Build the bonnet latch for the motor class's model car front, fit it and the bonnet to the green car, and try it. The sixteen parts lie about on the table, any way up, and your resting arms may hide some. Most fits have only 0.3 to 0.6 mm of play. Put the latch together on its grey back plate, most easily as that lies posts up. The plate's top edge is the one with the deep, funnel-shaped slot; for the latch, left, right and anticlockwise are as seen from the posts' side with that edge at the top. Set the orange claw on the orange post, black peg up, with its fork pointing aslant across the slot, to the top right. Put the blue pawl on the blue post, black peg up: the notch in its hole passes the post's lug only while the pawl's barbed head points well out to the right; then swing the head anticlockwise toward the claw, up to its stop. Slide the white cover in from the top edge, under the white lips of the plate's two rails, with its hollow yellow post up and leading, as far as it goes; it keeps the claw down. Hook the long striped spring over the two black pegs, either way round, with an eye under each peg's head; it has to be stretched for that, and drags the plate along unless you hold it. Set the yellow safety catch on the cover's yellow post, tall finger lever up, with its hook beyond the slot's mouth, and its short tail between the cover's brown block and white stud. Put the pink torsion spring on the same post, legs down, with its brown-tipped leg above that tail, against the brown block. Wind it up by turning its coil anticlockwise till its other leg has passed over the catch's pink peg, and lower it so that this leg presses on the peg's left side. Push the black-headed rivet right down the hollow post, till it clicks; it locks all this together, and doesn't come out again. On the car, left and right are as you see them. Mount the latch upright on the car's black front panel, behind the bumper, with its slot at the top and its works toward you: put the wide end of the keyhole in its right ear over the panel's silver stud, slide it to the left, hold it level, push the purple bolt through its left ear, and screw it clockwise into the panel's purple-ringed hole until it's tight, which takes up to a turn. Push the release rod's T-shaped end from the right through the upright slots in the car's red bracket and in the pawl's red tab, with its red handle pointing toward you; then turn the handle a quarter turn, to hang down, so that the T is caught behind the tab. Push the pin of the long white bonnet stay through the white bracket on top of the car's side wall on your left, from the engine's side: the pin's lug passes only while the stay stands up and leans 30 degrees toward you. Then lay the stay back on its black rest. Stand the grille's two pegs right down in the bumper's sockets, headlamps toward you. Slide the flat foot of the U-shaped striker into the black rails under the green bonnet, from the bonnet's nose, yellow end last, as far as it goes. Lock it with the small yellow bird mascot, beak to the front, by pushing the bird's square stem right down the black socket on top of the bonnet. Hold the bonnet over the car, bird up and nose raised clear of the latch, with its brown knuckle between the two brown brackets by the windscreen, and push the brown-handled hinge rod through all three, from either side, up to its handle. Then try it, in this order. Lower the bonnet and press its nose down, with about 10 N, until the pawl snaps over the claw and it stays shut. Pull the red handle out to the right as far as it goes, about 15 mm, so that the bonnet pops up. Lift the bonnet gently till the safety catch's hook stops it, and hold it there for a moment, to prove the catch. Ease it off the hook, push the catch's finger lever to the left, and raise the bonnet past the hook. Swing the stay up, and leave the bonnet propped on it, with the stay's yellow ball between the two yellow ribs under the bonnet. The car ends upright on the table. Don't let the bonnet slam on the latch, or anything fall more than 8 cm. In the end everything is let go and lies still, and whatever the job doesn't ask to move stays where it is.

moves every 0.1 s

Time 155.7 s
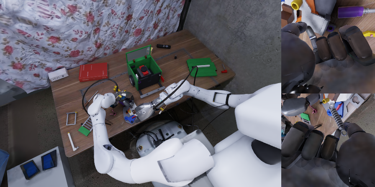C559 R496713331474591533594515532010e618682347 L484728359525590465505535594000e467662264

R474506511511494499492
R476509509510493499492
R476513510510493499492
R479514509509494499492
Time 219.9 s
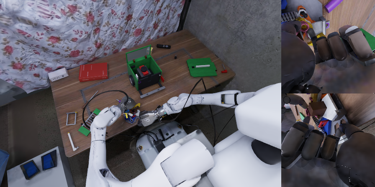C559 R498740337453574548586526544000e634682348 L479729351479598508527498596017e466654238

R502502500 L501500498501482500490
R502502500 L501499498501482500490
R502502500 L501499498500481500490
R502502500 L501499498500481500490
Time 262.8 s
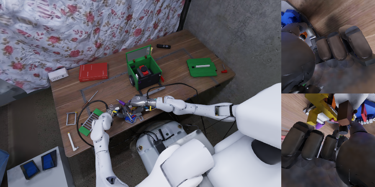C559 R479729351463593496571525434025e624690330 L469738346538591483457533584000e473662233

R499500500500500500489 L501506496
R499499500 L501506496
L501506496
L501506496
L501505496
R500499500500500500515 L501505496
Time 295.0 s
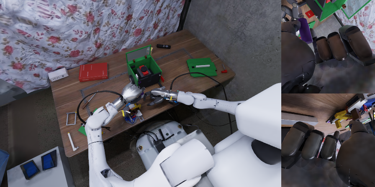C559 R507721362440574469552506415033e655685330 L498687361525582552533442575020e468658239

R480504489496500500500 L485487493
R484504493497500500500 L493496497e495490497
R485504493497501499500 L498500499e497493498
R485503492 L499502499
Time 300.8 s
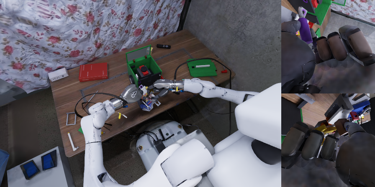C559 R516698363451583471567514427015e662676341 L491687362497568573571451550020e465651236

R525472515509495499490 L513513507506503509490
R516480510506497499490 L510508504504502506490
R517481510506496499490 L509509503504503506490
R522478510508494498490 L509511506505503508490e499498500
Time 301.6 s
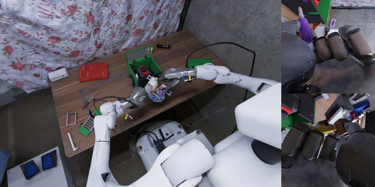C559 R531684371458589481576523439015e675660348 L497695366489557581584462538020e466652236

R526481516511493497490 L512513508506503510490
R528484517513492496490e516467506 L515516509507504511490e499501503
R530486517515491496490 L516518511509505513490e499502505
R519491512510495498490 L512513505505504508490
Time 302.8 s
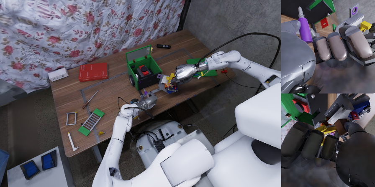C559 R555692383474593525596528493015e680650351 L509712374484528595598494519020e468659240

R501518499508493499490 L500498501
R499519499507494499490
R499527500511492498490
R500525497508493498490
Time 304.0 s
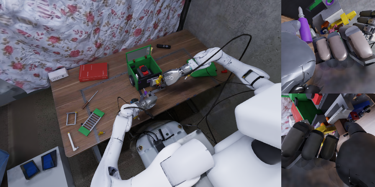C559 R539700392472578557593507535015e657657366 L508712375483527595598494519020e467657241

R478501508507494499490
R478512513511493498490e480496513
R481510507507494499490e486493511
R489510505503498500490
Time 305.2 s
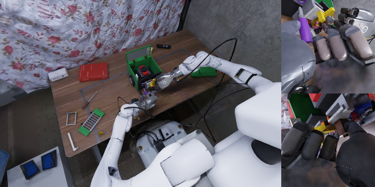C559 R531713397469572562590500544015e650657370 L509712375484527595598494519020e467657241

R498505503
R498505502
R498503501
hold
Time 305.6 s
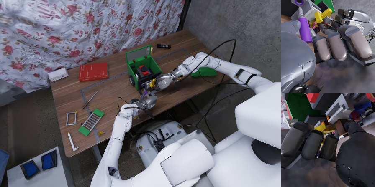C559 R531716398470572563590500544015e650658369 L509712375484527595598494519020e467657241

R498498500
R498498500
R498498500
R498498500
R498498500
R498498500
R499498500
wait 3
R497496500502499502490
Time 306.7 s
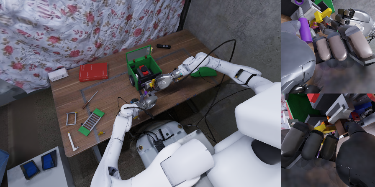C559 R531715397469571563590501544015e650658369 L509712375484527595598494519020e467657241

R495494501504499503490
R497497500502499502490
hold
hold
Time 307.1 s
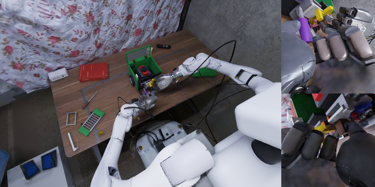C559 R529714397466569564589502545015e651658369 L509712375484527595598494519020e467657241

R502501502
R501501502
hold
hold
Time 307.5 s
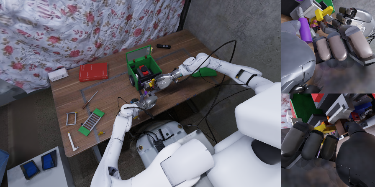C559 R530714398466569564589502545015e651658369 L509712375484527595598494519020e467657241

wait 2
R499500503
R498500506
R498500505
R498500503
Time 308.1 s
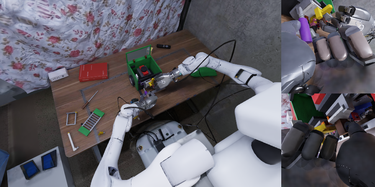C559 R529714399466569564589502545015e650658369 L509712375484527595598494519020e467657241

hold
R499500502
R500500502
R500499502
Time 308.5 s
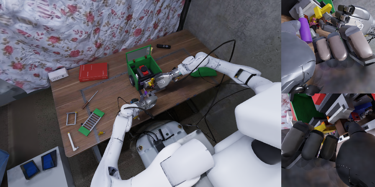C559 R529714400466569564589502545015e650658370 L509712375484527595598494519020e467657241

R499498501
R499499502
R499500502
R499501503
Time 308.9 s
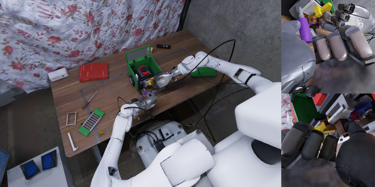C559 R528714401466569564589502545015e649658370 L509712375484527595598494519020e467657241

R498500503
R499500502
hold
hold
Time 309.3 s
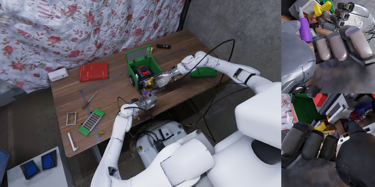C559 R528714401466569564589502545015e649657370 L509712375484527595598494519020e467657241

hold
R500500502
R499500503
R497500502
R496500499
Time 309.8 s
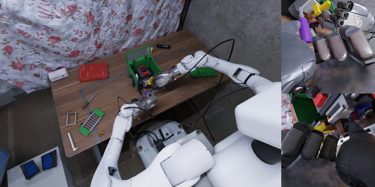C559 R527714402466569564589502545015e648657370 L509712375484527595598494519020e467657241

R497500498
R499500498
R499500498
R499499497
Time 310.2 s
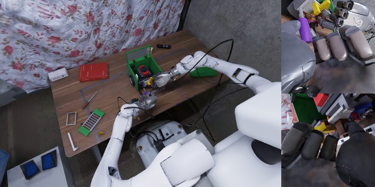C559 R527714401466569564589502545015e647658371 L509712375484527595598494519020e467657241

R498500497
R498501498
R498501498
R498500498
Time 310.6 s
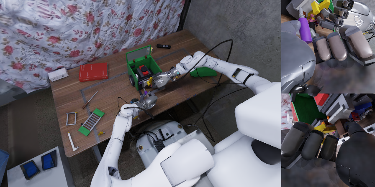C559 R526714401466569564589502545015e647658370 L509712375484527595598494519020e467657241

R498500498
R499501498
R499501498
R498500498
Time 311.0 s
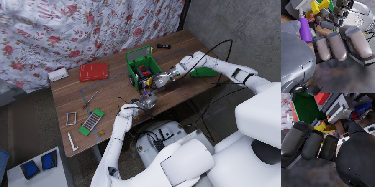C559 R525714401466569564589502545015e646658371 L509712375484527595598494519020e467657241

R498500498
hold
hold
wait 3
L496500506497499504490
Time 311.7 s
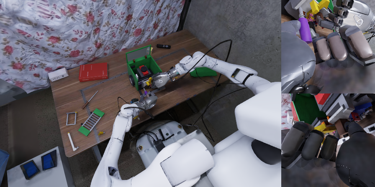C559 R525714401466569564589502545015e646658371 L508712375483528594598495519020e466657241

L493500513495498508490
L494496517496498509490
L497496514497499508490
L498497511498499507490
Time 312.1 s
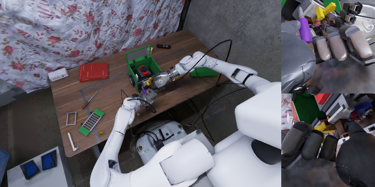C559 R525714401466569564589502545015e646658371 L506712379477532592597507522020e465658247

L499498507499499503490
L500498506499500502490
L498500506498499504490
L498499507498499505490
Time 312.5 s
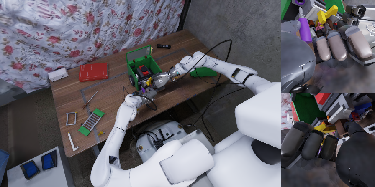C559 R525714401466569564589502545015e646658371 L504712382474533591596514523020e465658252

L500498508498500504490
L499499507498500503490
L500499504
hold
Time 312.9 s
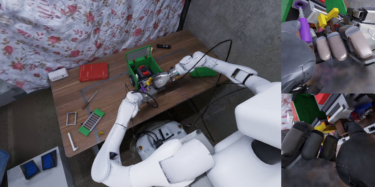C559 R525714401466569564589502545015e646658371 L503711384472533590596518523020e465659255

hold
hold
L502501501500499500490
L502502501500498501490
L502501500
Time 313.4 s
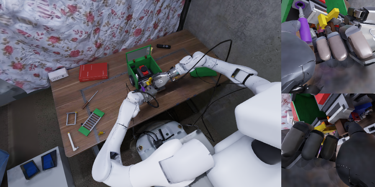C559 R525714401466569564589502545015e646658371 L504712384470533590595519524020e465660256

L502500499
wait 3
L499501502
L498501503501499499490
L498500504
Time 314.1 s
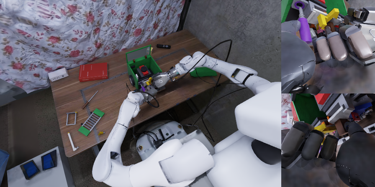C559 R525714401466569564589502545015e646658371 L504712385470533590595518525020e465660256

L498500504
L498500504
L498500504
L499500504
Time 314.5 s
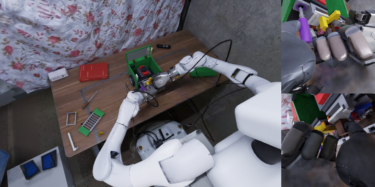C559 R525714401466569564589502545015e646658371 L503712386470533590595518526020e465660256

L500499504
L500499503
L499499503
L498500503
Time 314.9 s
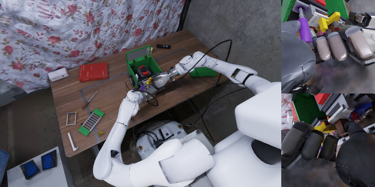C559 R525714401466569564589502545015e646658371 L503712387470533590595518525020e466660257

L498499504
L498500505
L498499505
L499499503
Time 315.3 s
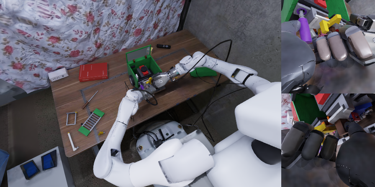C559 R525714401466569564589502545015e646658371 L502712388470533590595518526020e466661258

L500499502
hold
hold
L499500504
L497500508
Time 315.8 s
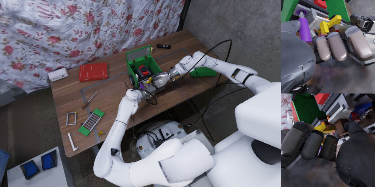C559 R525714401466569564589502545015e646658371 L501712389470533590595518525020e466661259

L496499509
L497499508
L496499507
L495498509
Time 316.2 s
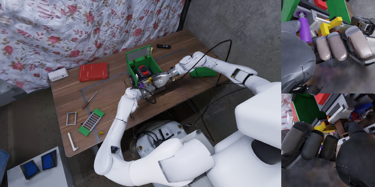C559 R525714401467569564590502544015e646658371 L501713391471534589595518524020e466661261

L494497511
L494496512
L495495510
L496493508
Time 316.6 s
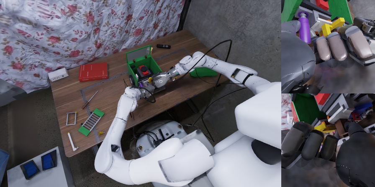C559 R525714401467569565590502544015e646658371 L500714392471535589595518524020e466661263

L496493508503499501490
L496493508503499501490
L496493508503499501490
L496493508503499501490
L496493508503499501490
L496493508503499501490
L496493508
L496493508
L496493508
L496493508
L496493508
L497494506501498500490
L498495505500496499490
L499496503499495499490
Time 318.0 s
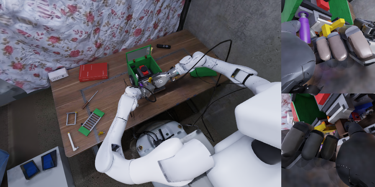C559 R525714401467569565590502544015e646658371 L501714392470536588595517526020e466662263

L500497502499495499490
L500497502499496498490
L499498501499497498490
L498498503
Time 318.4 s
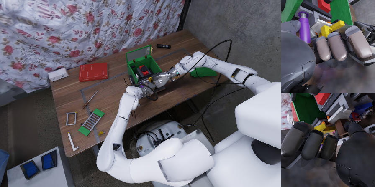C559 R525714401467569565590502544015e646658371 L501713392466539585594516530020e467663265

L497499505
L496499506
L495498508
L495498509
